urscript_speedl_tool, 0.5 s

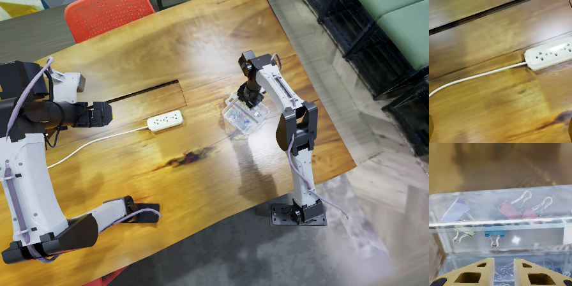R 133 817 423, -6 100 -8, 70 -1 -71, 12. L -355 543 260, 1 88 47, 100 -1 0, 94. Camera 855, 0 95 30, 100 0 0

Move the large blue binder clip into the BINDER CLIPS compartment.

speedl(in_tool([-0.048, 0.046, -0.039, -0.12, 0.28, -0.32]), a=5) # right
rq_move(199) # right
speedl(in_tool([0.000, 0.000, 0.000, 0.00, 0.00, 0.00]), a=5) # left
rq_move(0) # left
